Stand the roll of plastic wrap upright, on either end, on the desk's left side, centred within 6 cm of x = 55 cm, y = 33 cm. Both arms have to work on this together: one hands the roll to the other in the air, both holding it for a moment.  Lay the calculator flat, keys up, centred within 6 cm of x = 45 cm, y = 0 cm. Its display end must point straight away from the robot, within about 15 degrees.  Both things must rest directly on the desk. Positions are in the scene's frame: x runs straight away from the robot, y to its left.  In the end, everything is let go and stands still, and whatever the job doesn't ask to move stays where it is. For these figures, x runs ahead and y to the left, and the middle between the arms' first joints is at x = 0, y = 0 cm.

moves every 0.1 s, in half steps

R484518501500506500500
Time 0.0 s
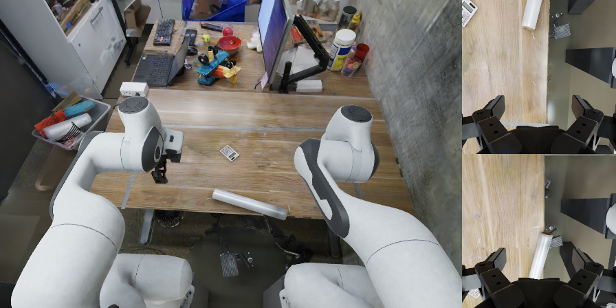C558 R573700352498600498493498400085e568614235 L447698360501600502496503400085e443614240

R466536504502514498500
R446558505502522498500
R430576506502528498500
R422588504500532498500
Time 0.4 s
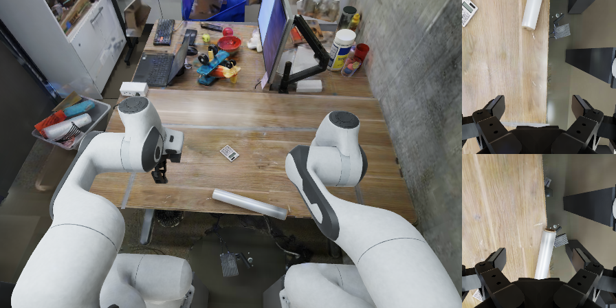C558 R567705352500600500484500401085e567614235 L447698360501600502496503400085e443614240

R438574503498526500500
R438574505498520500500
R436574509498516502500
R428582510498516502500
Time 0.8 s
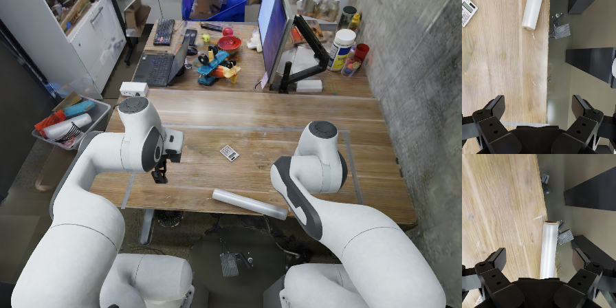C558 R559714353501600501474501403085e566612239 L447698360501600502496503400085e443614240

R438572507498512502500
R436576505496508502500
R434578505498506502500
R428584506498504502500
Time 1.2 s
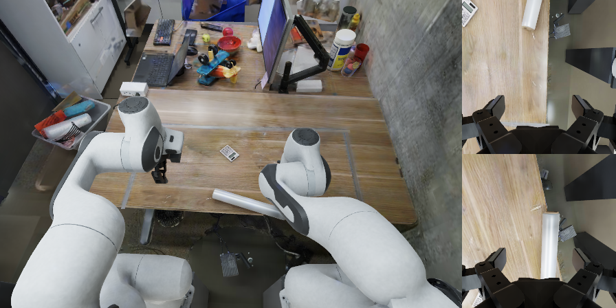C558 R552722354501600501472502404085e566610245 L447698360501600502496503400085e443614240

R438572503
R436576501496504502500
R434578503496504504500
R426584504496504504500
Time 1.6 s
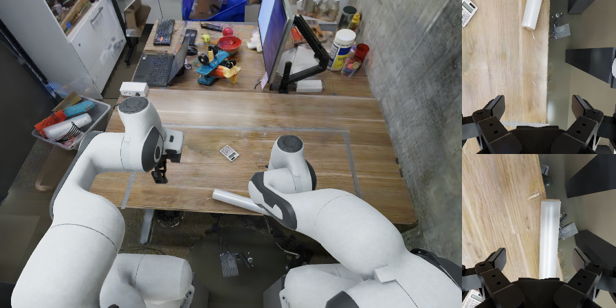C558 R544731355502600502472502404085e564608254 L447698360501600502496503400085e443614240

R436574501496504504500
R434576501494504504500
R432574504496504504500
R432572506496504502500
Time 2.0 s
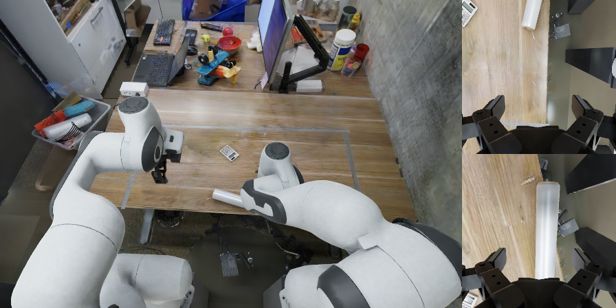C558 R535742355501600502471502404085e563607266 L447698360501600502496503400085e443614240

R434568505496504502500
R450554507
R458546508
R466540508
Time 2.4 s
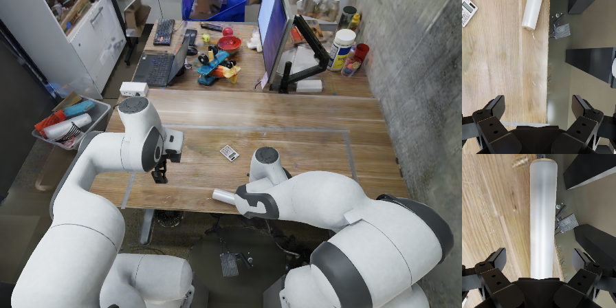C558 R528748355500600501470501405085e561607276 L447698360501600502496503400085e443614240

R468536508
R470534506
R472532505
R474530505
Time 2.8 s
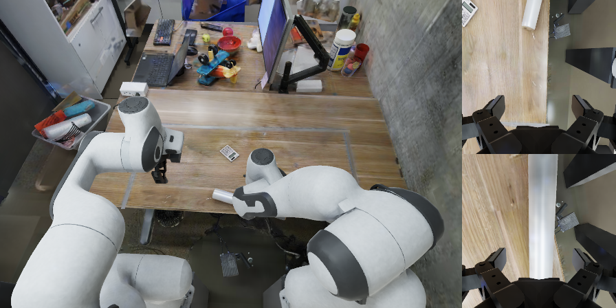C558 R526751356501600501470501405085e560607280 L447698360501600502496503400085e443614240

R476530505
R476530503
R478526503
R482522503
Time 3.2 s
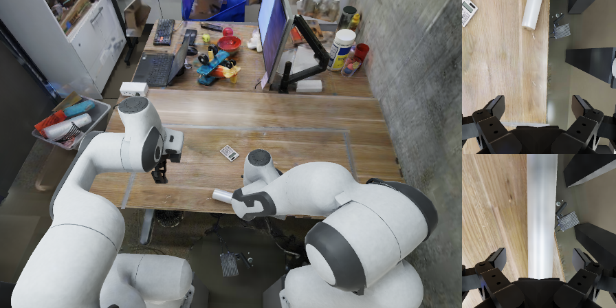C558 R524753356501600501470501405085e560608283 L447698360501600502496503400085e443614240

R486518503
R488516503
R490514503
R490514503
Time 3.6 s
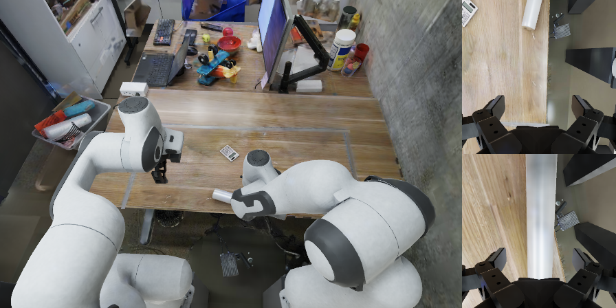C558 R523754356501600501470501405085e560608285 L447698360501600502496503400085e443614240

R492512502
R494510502
R494508502
R494508502
R494508502
R496508500
R496510500
R496510500
R496510500
R496510500
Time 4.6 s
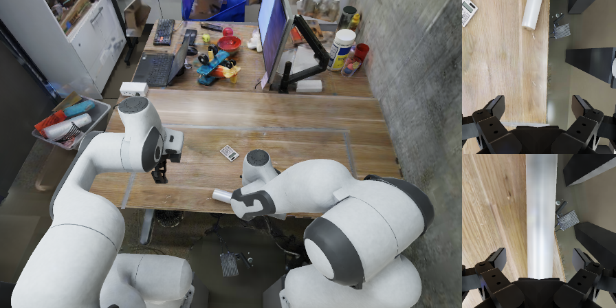C558 R523754356500600500470501405085e560608286 L447698360501600502496503400085e443614240

R496510500
R496508500
R496506502
R498502502
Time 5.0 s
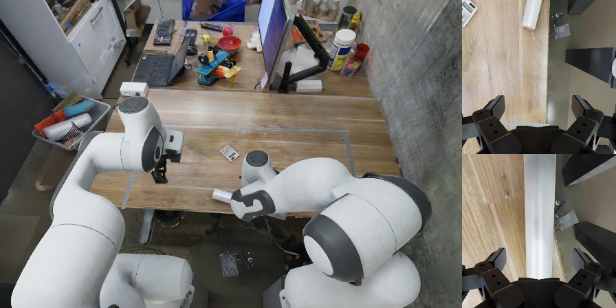C558 R522755356500600500470500405085e560609287 L447698360501600502496503400085e443614240

hold
hold
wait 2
R500510500
R502522500
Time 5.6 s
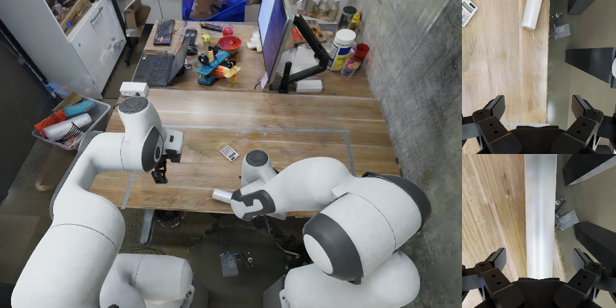C558 R522755357500600500470500405085e560609288 L447698360501600502496503400085e443614240

R500552498
R500578498
R500572496
R502574496494502502500
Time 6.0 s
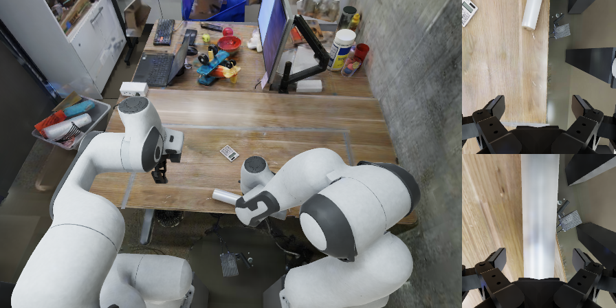C558 R522764356501600501470501405085e560612297 L447698360501600502496503400085e443614240

R504568500
R502548506
R500530506
R498514504500500500460
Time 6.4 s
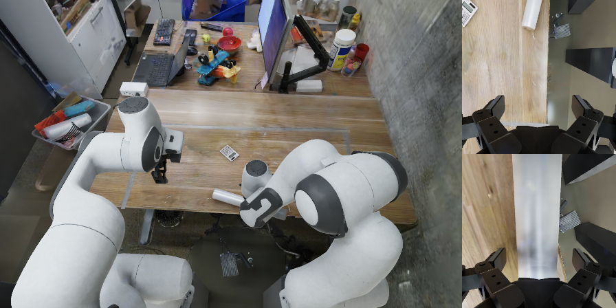C558 R522771356500600499469499405084e560615306 L447698360501600502496503400085e443614240

R498502506502500500460
R502498504502500498460
R504496504502500498460
R504498504502500498460
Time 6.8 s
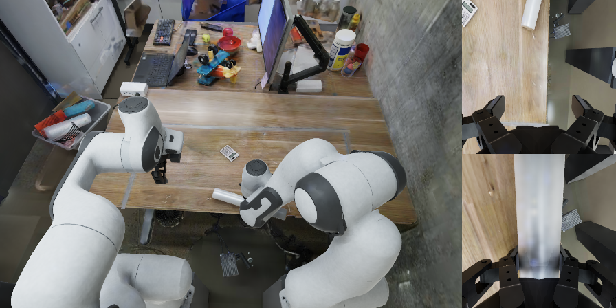C558 R522771357499600499469499405044e560616307 L447698360501600502496503400085e443614240

R504500498500500498460
R502498500502500498463
R504496502502500498474
R504494502502500498479
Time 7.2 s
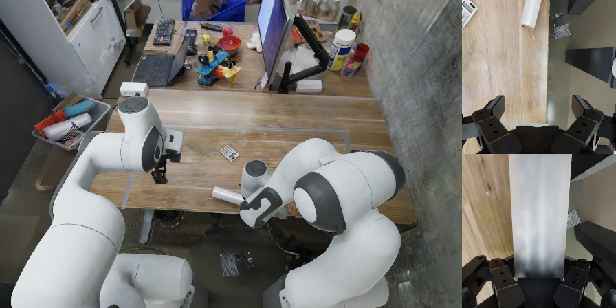C558 R522772356499600499469499405021e560616307 L447698360501600502496503400085e443614240

R504494504502500498479
R504494504502500498479
R504494504
R504494504
R504494504
R504494504
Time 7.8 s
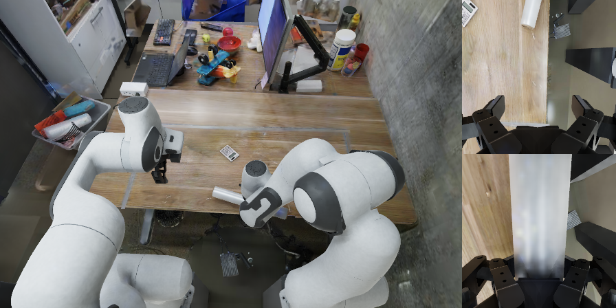C558 R522772356500600499469499405021e560616307 L447698360501600502496503400085e443614240

R502480504 L500490500
R502466504 L500482500
R502430502502492500490 L502456500
R504396500502482498490 L502434498496500502500
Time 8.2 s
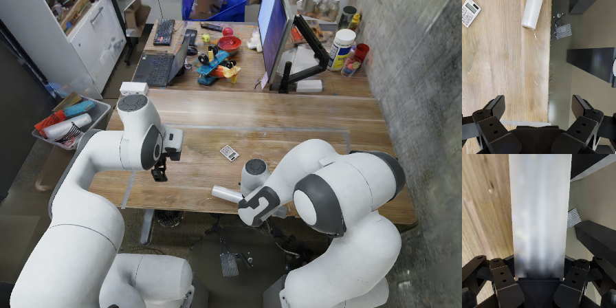C558 R521770357499600499469498405021e560615304 L447695361501600503496503400085e443614240

R504364504502464498490 L514410503
R509344510504454496490 L527396511
R503338520504452502490 L545390524
R497340526505454510490 L562392535494498502500
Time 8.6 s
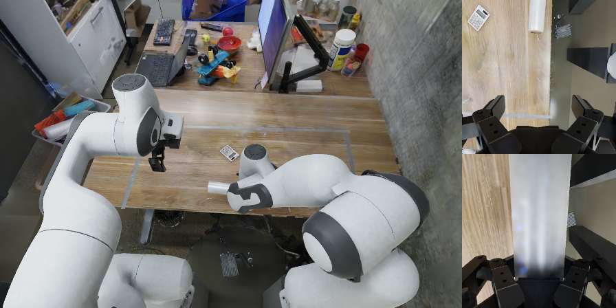C558 R519750360498600499489499401021e560609286 L450679362500600504495504400085e444614240

R486348533501466526490 L577404546492498500500
R478354535496476538490 L583416554490498501500
R476372533494482544490 L579446558488498499500
R476386533494486546490 L573470556488496497500
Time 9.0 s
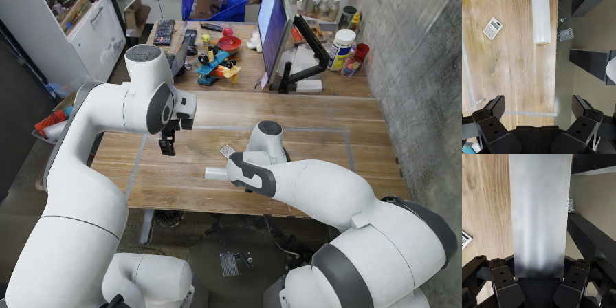C558 R516729367481598497501497400021e562607274 L460666369498600505494505400085e445612247

R477410525494488540490 L561488547488496497500
R471434526494488544490 L562498545490496497500
R463448528493488548490 L568500544490496497500
R458466536493486554490 L577500548492496496500
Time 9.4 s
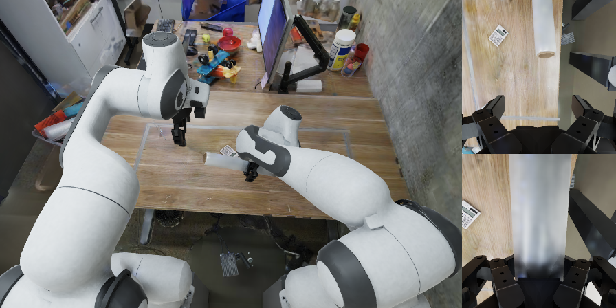C558 R513719371461592493505495400021e564607274 L468665375498600503495503400085e446609256

R456482544491486557490 L583502552492498498500
R455496552491486559490 L583502556494498498500
R453502559491488561490 L583504560494496496500
R451502563491488561490 L583504562494496496500
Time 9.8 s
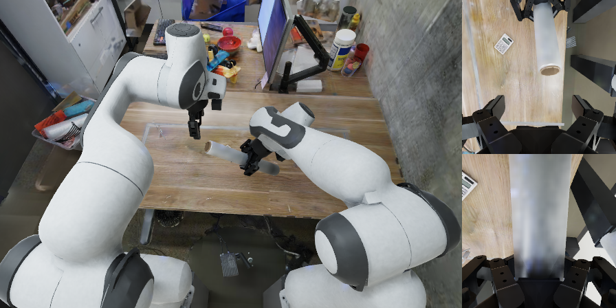C558 R508717377438578487512493401021e565608284 L478664382498600503495502400085e448607265

R453498565493488560490 L583504564494496496500
R453494567493488562490 L583504564496496496500
R456490568495488564490 L583504564496496496500
R458486568495490564490 L581506562
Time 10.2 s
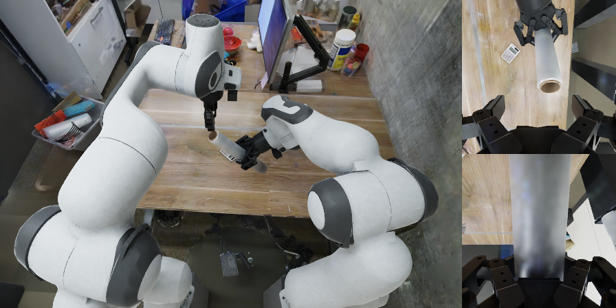C558 R503718384420557480519491402021e566612300 L489664389499600502495502400085e450606275

R461486564497490560490 L575504560
R469486556499494548490 L561506549
R471482550500494544490 L550504543
R472478544500496542490 L540504538
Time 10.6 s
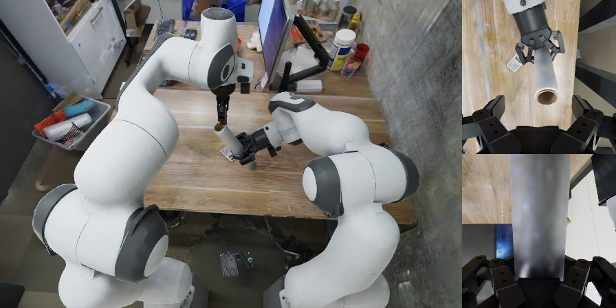C558 R499720390412539475524491403021e567619313 L497665395501600501495501400085e451607283

R474472539502496540490 L534504534
R478474537502498536490 L530504528
R482474533504498532490 L523504523
R482474531504498534490 L521504519496498504500
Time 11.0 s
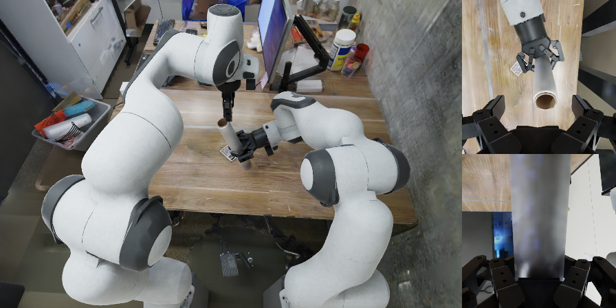C558 R497719393408529472527492404021e568624320 L501665398502600502495502400085e452608288

R480472529502498538490 L517504517496498504500
R480472531502498544490 L517504515496498506500
R481472529502498542490 L515504513496498506500
R485474529502500542490 L511506509496498506500
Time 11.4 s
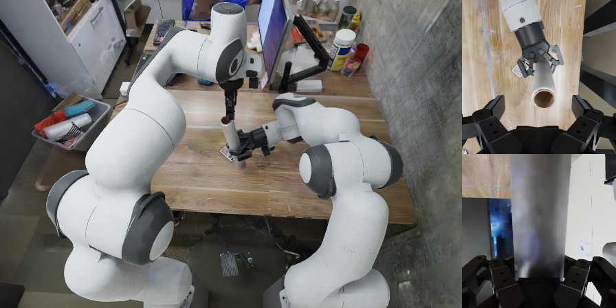C558 R496719395406518470530494405021e569628325 L503664400501600502495502400085e453608290

R489472527500500544490 L506506508496496504500
R491470522502500536490 L504506506496496504500
R493470520503502528490 L502504504496496504500
R493468520505504522490 L502504504496498504500
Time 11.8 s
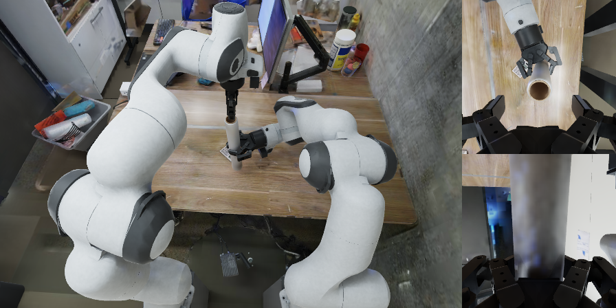C558 R495720396406507468532495405021e571633331 L504664400501600502495502400085e453608290

R493464518507504520490 L502504504496498504500
R493462514507504518490 L502506504496498504500
R495464514507504518490 L502506504496498504500
R495466514507504516490 L502506504496498504500
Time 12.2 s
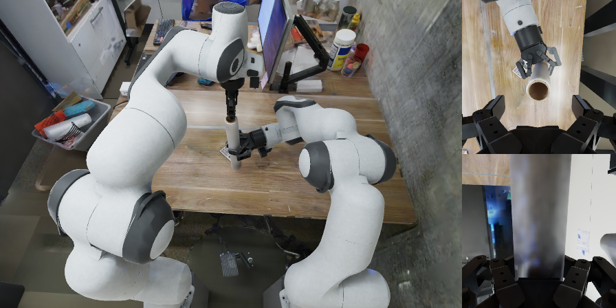C558 R495720396406506468532495405021e571634331 L504664400501600502495502400085e453608290

R497466512507504516490 L502506504496498504500
R497466512507504516490 L502506504496498504500
R497466512505504516490 L502506504496498504500
R497466512505504516490 L504504504
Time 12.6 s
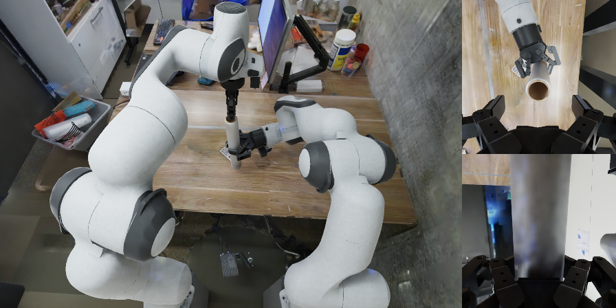C558 R495720396406506468532495405021e571634331 L503665400500600501495501400085e453608291

R497466512505504516490 L504502504
R497466512505504516490
R497466512505504516490
R497472510505504514490
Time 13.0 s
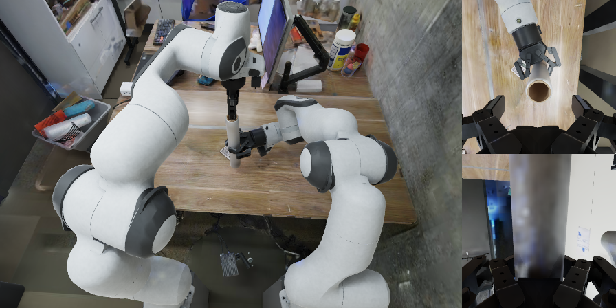C558 R495717397405503469531498405021e571634331 L504665401500600500496500400085e453609293

R498484508505502510490
R498494504502502506490
hold
hold
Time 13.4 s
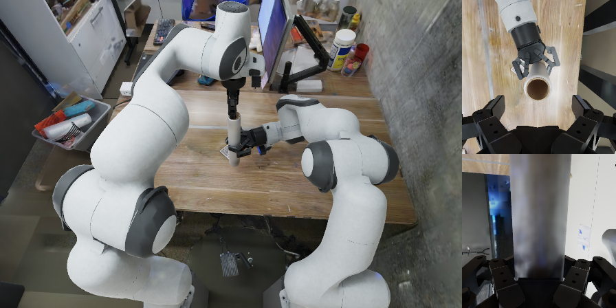C558 R495716398405501470530499405021e572634331 L504665401499600500496500400085e453609293

hold
hold
hold
hold
hold
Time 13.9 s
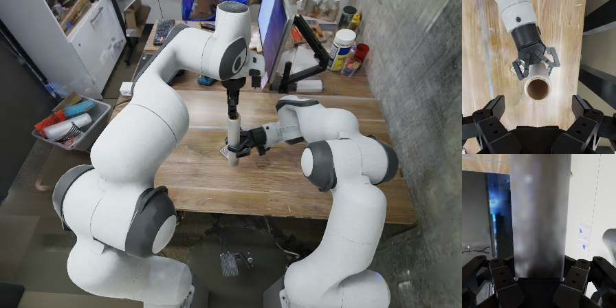C558 R494716398405500470530500405021e572634332 L504665401499600500496500400085e453609293

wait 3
L502510500
L506520502
L506546502
L504572502
L502582502
